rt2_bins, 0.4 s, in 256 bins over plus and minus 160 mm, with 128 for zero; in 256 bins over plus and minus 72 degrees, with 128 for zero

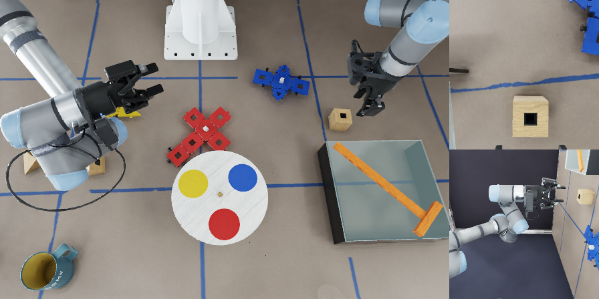R 415 -96 273, -41 91 0, 0 0 -100, 72. L 402 459 122, 0 0 -100, -99 13 0, 60. Camera 846 8 819, -41 7 -91, 5 100 5

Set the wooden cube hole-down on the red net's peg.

0 128 128 128 128 128 128 45 124 117 75 128 128 125 45
